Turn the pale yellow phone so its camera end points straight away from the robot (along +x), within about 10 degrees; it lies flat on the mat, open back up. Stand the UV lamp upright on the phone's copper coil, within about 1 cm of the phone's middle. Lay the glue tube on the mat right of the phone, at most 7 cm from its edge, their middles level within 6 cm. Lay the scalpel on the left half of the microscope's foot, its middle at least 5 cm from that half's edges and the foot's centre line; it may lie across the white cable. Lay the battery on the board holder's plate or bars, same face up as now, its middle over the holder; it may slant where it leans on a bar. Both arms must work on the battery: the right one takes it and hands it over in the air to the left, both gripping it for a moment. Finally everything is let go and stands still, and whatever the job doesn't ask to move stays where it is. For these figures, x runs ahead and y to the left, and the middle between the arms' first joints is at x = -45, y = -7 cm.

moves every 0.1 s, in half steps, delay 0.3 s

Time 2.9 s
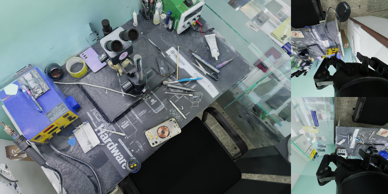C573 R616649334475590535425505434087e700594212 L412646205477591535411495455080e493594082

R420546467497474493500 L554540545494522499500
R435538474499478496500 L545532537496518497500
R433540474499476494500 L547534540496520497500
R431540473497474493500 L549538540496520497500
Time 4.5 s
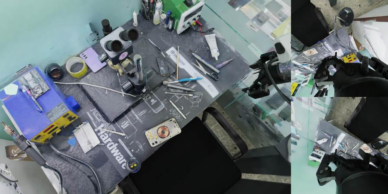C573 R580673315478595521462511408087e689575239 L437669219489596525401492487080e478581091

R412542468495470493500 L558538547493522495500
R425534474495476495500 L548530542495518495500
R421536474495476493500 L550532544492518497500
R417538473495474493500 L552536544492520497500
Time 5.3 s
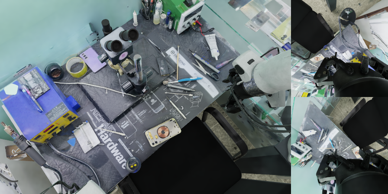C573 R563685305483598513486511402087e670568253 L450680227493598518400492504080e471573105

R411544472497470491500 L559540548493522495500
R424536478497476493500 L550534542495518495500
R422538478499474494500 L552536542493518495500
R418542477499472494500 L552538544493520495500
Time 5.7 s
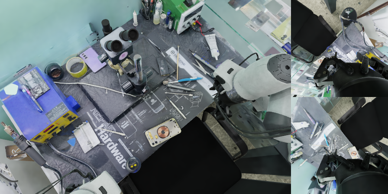C573 R554691300486599509497508400087e659568259 L456686230494599514401493513080e469570114

R413546474499470492500 L559542548493522495500
R426536481499476494500 L550534542495518495500
R422540478497476493500 L552538542493518495500
R420542478497474491500 L554540545493518495500
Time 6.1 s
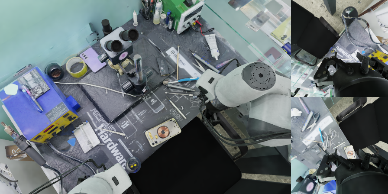C573 R545696295489599506509507401087e648569264 L462691234496599510403494522080e467568124

R415544473498470490500 L559542548493520495500
R430536479500476490500 L550536542495516495500
R429538477500476490500 L549540540494516497500
R427540477500474490500 L549544540494518497500
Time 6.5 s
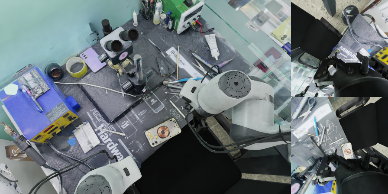C573 R535703290491600503520505402087e637573269 L468697238498600506405496530080e467568134

R419544471498472488500 L550550542494520497500
R432534480498476490500 L541542539496516497500
R440544485499480492500 L531544533498512500500
R451546492499484492500 L520544527498510500500
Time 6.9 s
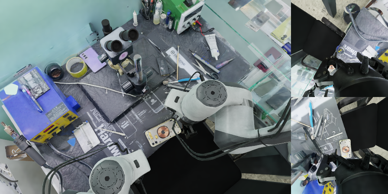C573 R526709285494600502531503405087e627578273 L475702241499600502407498536080e466568144

R458548494501486492500 L514542524500510500500
R462544494501486492500 L513536522500508500500
R466536497501488494500 L513530522502508502500
R472526500501490496500 L511522520502508502500
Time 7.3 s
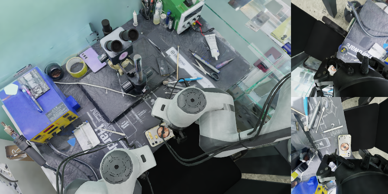C573 R519715282497600500539501408087e618583275 L479709244500600500408501540080e466570153

R479520505503492496500 L509516518502506502500
R485516508503494496500 L508514515
R489514508503494496500 L506512515
R490514511502494498500 L506512515
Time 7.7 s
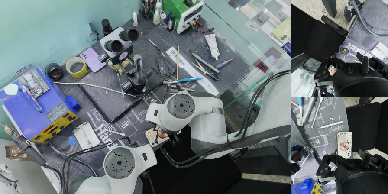C573 R515722280499600499542499409087e612588277 L480714245501600498409501542080e466571158

R490516511504494499500 L506512513
R490514511504494499500 L504510513
R488508510 L504506513
R488504510 L504502513
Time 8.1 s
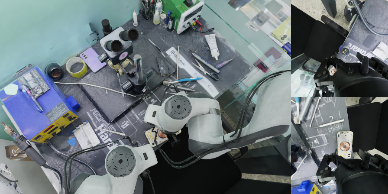C573 R515724279500600498543499410087e611590278 L480716245501600498410501543080e466572160

R488500512 L504500513
R488498512 L504498515
R488496512 L504500511
R488498512 L503500507
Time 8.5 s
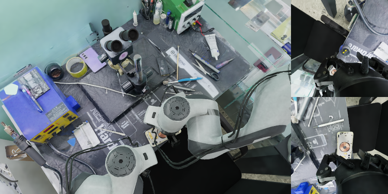C573 R515726279501600498544498410087e610591278 L480717245501600498410501543080e466572162

R490498511
R495500507
hold
hold
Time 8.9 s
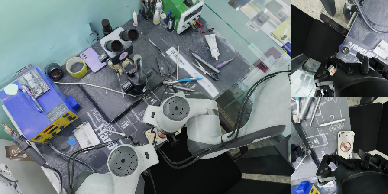C573 R514726280500600500544500410087e609591278 L481717247500600499410500544080e466573162

hold
hold
hold
R500516498 L500512500
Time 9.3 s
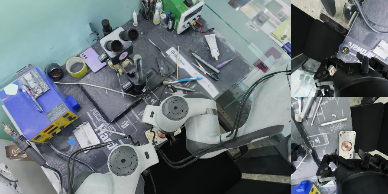C573 R513726281500600500545500411087e609592278 L481717247500600499410500544080e466573163

R500532498 L502526500
R498550498 L502542500
R496560497 L502554500
R490554498 L500558500
R488542498499504504500 L500556500
R486524498499504506500 L500540500
R486514498499504506500 L502534502
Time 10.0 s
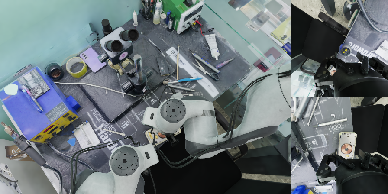C573 R514732281503600501546499411087e606594278 L481722247499600500410500544080e466574166

R488508498499504506500 L501528504
R488508498499504506500 L501524504
R490508498499504506500 L502522502
R490510498501504506500 L500522502
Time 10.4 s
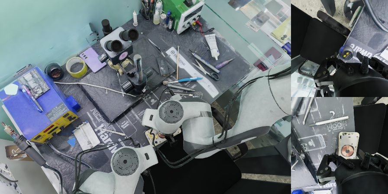C573 R514736281503600500547499411087e604597279 L481729246500600499410500544080e465577172

R490510498501504506500 L500520502
R490510497499504506500 L499520504
R490508497499506506500 L499518504
R490506497499506506500 L501512504
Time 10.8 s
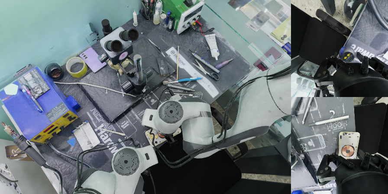C573 R514737281503600500547499412087e604597279 L481732246500600499410500544080e465579175

R490504497499506506500 L502506502
R490502497499506506500
R490502497499506506500
R494502497499506504460 L500500502502500500460
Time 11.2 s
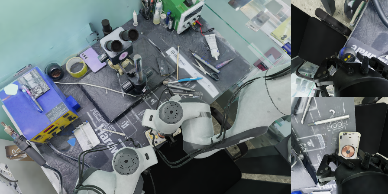C573 R514738281503600500547499412087e603598279 L481734247500600499410500544080e465580177

R498502498500504502460 L498500502502500500460
R500502498500502502460 L498500500500500500460
R502500500500502500460 L498500498500500500460
R502502500500500500460 L498500498500500500460
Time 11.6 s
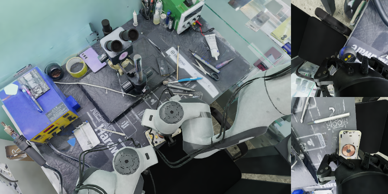C573 R513738280501600500545499411080e603598279 L481734247500600500410500544073e465580177

R502502498500500500460 L498500498500500500460
L498500498500500500460
hold
hold
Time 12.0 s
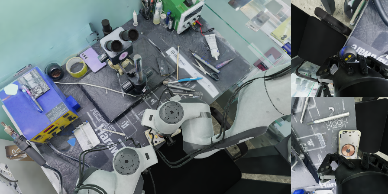C573 R512738280501600500545500411076e603598279 L481734247500600500410500544063e465580177

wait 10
R502484498
R502466498 L500498498
R497452506500516500490 L498496498
R490436511500530500490 L498494498
R486440514500542500490 L498490498
R485450518498550498490 L498486498
R485462518499554496490 L498480498
R485472516497556493490 L498474498
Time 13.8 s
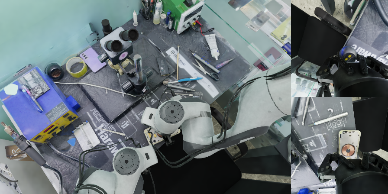C573 R511736281499600500537501407076e604597279 L481734247500600500410500544063e465580177

R482476513497558493490 L498466498
R480478511497558493490 L498460498
R476482511495558495490 L499454496
R476486511495558495490 L499450492
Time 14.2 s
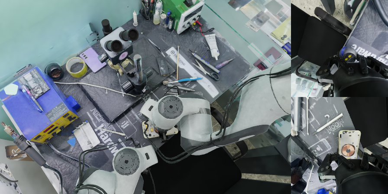C573 R509733285498600501512502401076e604597278 L481734247500600500410500544063e465580177

R476488511495558495490 L500446490
R476488511495558495490 L502444488
R474488508495556493490 L504444488
R472488508495556493490 L504444486
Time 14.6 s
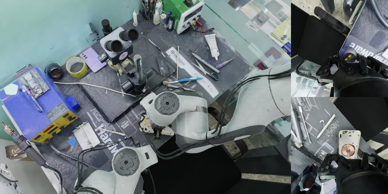C573 R506732288498600502483501401076e603598277 L481731248499600502410498544063e465578174

R472488508495556495490 L504444486
R472488508495558495490 L502444486494502497490
R472488508493558495490 L502444488494502497490
R472486508493558495490 L502446488495504495490
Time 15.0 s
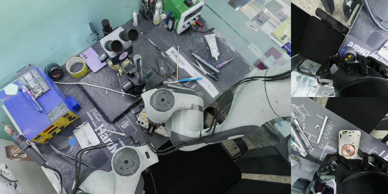C573 R503732291498600502456501410076e601600276 L481726249498600502410498543063e466576170

R472488508493556495490 L504450488497504495490
R472488508495554495490 L504452488497504495490
R480500501495540495490 L506458487496504497490
R484510496493526495490 L506462487494504497490
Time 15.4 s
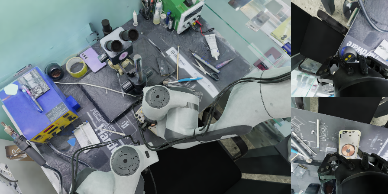C573 R500732294498600502432500426076e599602275 L480721249499600502409498542063e466574166

R489514492493516495490 L506466487494504497490
R491510491493510495490 L506470487494504497490
R491506491493508495490 L506470489495504495490
R491504491494506497490 L506470489495504495490
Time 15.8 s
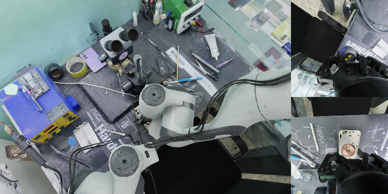C573 R497734295498600502420500440076e597604274 L480717249498600502409498542063e466573163

R492502489494504497490 L505470491497504495490
R492502489494502497490 L505470491496504497490
R491500491494502497490 L506472489496504497490
R491504491494502497490 L506474489494504497490
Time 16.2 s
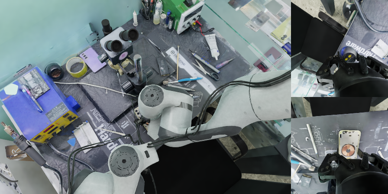C573 R497738296499600502418501443076e595607274 L480716248498600502409498542063e466573162

R491502491494502497490 L506476489494504497490
R491502491494502497490 L506478489495504495490
R491502491494502497490 L505480491495504495490
R491502491494502497490 L507480491495504495490
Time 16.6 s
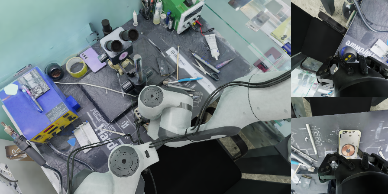C573 R498738296499600502418501443076e595607274 L480714249498600502409498542063e466572161

R491502491494502497490 L505482493
R491502491494502497490 L505486497
R491502491494502497490 L502492500
R493502491
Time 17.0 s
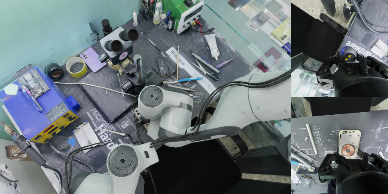C573 R497738296499600502418501443076e595607274 L480713247500600500410499543063e466572160

R493502491
R495500493 L502504502
R497500493 L502504502
R497500493 L502504502
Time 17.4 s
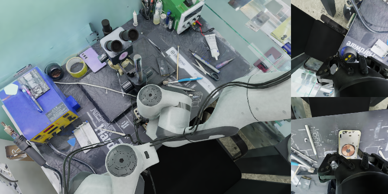C573 R497738295500600501417501445076e595608274 L481711247500600500410500544063e466571158

R499500494 L502504502
R499500494 L502504502
R499500494 L502504502
R499500494 L502504502
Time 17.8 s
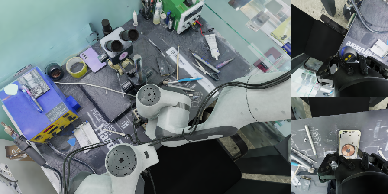C573 R497738295501600500416501445076e594608274 L481711247500600500410500544063e466571158

R499500494 L502504502
R499500494 L502504502
R499500494 L502502502
R499500494
R499500494
R499500494
R499500494
R499500494498496500514
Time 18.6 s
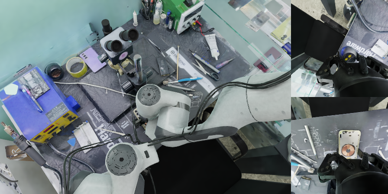C573 R497738295501600500416501445076e594608274 L481712247500600499410501544063e466571158

R499500494498496500512
R499500494498496500512
R501500496498496500506
R502496500
R504492503
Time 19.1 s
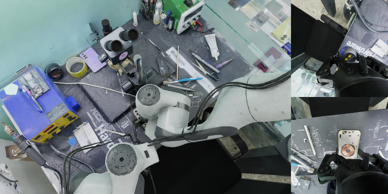C573 R496739295501600500416501445085e594609274 L481712247500600499410501544063e466571159

R505492505
R505492505
R506492503
R506494503
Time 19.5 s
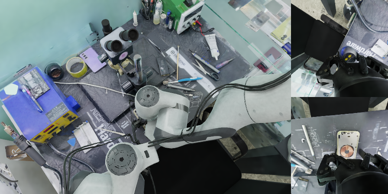C573 R496739294501600500417500444087e594609274 L481712247500600499410501544063e466571159

R506494501
R506476499
R506458499500498500500
R505436497498482500500
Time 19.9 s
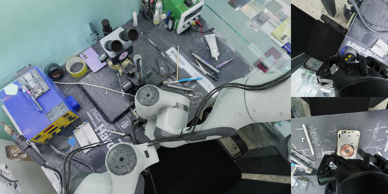C573 R496739294500600500417500444087e594609274 L481712247500600499410501544063e466571159

R507422497496468499500
R516422500496456499500
R522426503494448501500
R538444516496444501500
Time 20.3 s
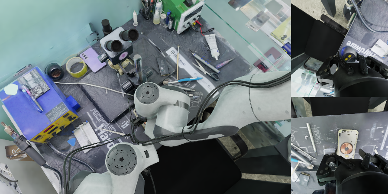C573 R495734295501600499420500440087e595607274 L481712247500600499410501544063e466571159

R555460525496444501500
R570474535498444502500 L500500502
R577482538497442504500 L501500504
R579484538497442504500 L502500510502502500490
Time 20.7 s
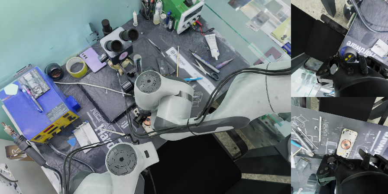C573 R496722296500600496437497422087e600601276 L481712247500600499410501544063e466571159

R577484538499442506500 L505500517502504500490
R573484538499442508500 L508502526502508500490
R569484537500442510500 L511504534500510502490
R567484539500442510500 L514508543500514502490
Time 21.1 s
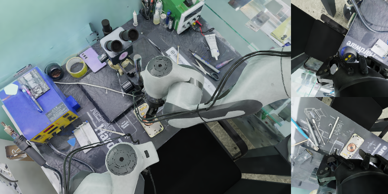C573 R506719303502600492462493408087e606596281 L481712248500600500410501544063e466572159

R567484539500442510500 L512512550498518502490
R565484538500442510500 L512514554498522502490
R565484538500442510500 L511514558497524504490
R563484538498442510500 L511514560495526503490
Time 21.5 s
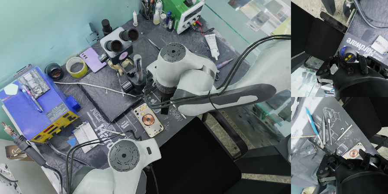C573 R515717309502599489490489401087e612591285 L483711251501600501411500546063e466572160

R561484538498444510500 L513514561495526503490
R555486539498444510500 L513512563495526503490
R551486538498444510500 L511514562497526504490
R543486539497444508500 L511514562497526504490
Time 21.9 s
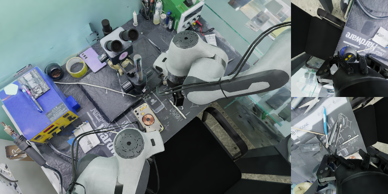C573 R524714316502599487519487403087e618587288 L486711259501600501415500552063e466574166

R536486540497444508500 L511514560497526504490
R526486542495444507475 L511514562495528503490
R517486545495444509475 L511514562495528503490
R502488551495444509478 L510514564495526503490
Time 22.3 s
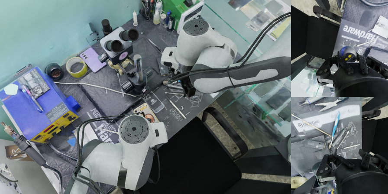C573 R531712324502599485547486413087e623586291 L489711267501600502420500559063e466577172

R490488555495444509487 L508514564497526504490
R475494557494444511500 L508516564497526504490
R462500561494444511500 L509516562497526504490
R454508566494444511500 L509516562497526504490
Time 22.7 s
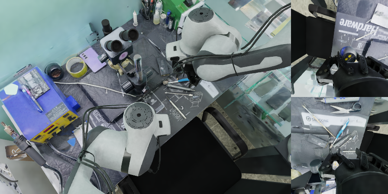C573 R536710331503599483570486430064e625586294 L492711275501600501426500567063e466581178

R447512569494444511500 L508516564497526504490
R440514574495444509500 L508520564497526504490
R438516575495444509500 L508524564497526504490
R434516577496444512500 L506534555497524504490
